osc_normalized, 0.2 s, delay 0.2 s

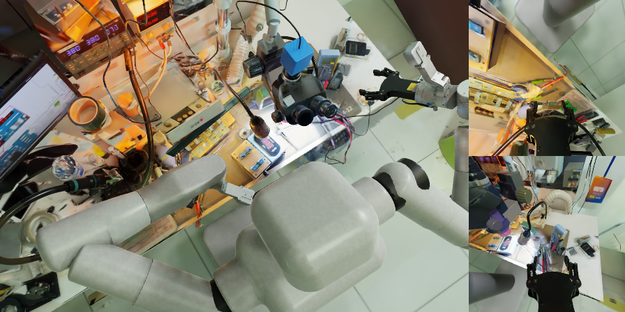R 252 -440 232, 74 31 -60, 36 -93 -3, 70. L 272 147 104, 11 19 -97, -72 69 6, 63. Camera 75 125 1131, 21 -13 -97, -52 -85 0

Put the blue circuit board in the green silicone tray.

[0.000, 0.000, 0.000, 0.000, 0.000, 0.000, -1.00, -0.011, 0.015, -0.001, -0.003, 0.006, 0.012, 0.36]
